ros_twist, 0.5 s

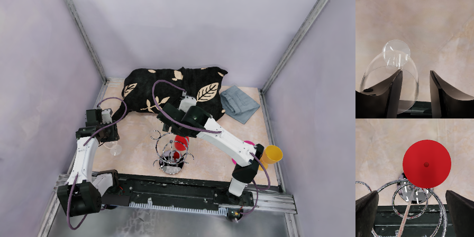R 216 -14 304, 64 6 -76, -7 -99 -14, 89. L 223 327 145, 54 -4 -84, 13 -98 14, 33. Camera -179 -30 1000, 54 3 -84, 8 -100 1

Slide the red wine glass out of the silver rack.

right_twist: {linear: {x: -0.001, y: 0.001, z: -0.011}, angular: {x: -0.05, y: 0.00, z: 0.01}}
right_gripper: {position: 0.089}
left_twist: {linear: {x: -0.004, y: 0.001, z: 0.086}, angular: {x: 0.00, y: 0.00, z: 0.00}}
left_gripper: {position: 0.034}
